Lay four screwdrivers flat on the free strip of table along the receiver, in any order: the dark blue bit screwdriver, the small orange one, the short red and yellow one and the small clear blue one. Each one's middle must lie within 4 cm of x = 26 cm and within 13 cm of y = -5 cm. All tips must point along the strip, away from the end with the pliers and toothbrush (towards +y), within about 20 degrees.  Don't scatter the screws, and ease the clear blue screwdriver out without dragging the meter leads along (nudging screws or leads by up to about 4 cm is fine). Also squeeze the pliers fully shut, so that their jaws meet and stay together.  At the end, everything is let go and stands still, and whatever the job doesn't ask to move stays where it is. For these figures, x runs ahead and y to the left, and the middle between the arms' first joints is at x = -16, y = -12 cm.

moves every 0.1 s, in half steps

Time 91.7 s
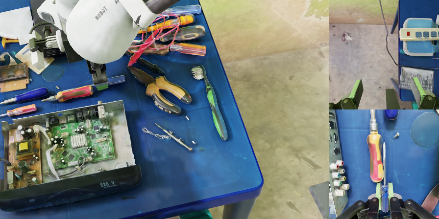C557 R464675376500600498470502595014e547535343 L330579319489588546596497528087e388534181

R501498511505498497490
R500500508
R500500506
hold
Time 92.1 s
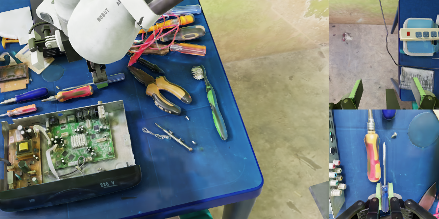C557 R464675378501600500469500595014e547535343 L330579319489588546596497528087e388534181

hold
hold
R504498499
R502498499
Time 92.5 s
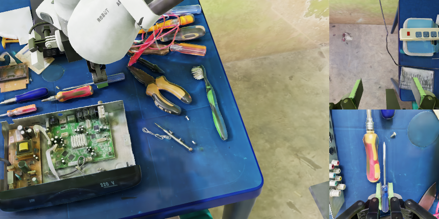C557 R464675378501600500470500595014e547535343 L330579319489588546596497528087e388534181

hold
hold
hold
R501498498500500500514
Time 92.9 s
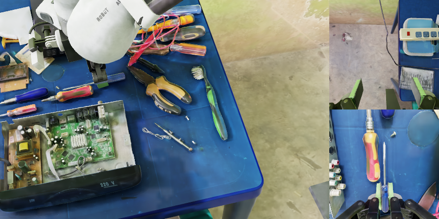C557 R464675378501600500470501595014e547535343 L330579319489588546596497528087e388534181

R501498498499500502512
R501498498499500502512
hold
hold
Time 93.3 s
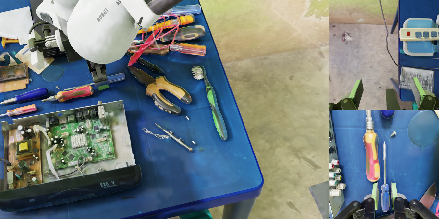C557 R464675378501600500470501595026e547535343 L330579319489588546596497528087e388534181

hold
hold
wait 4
R501482498
R502466499
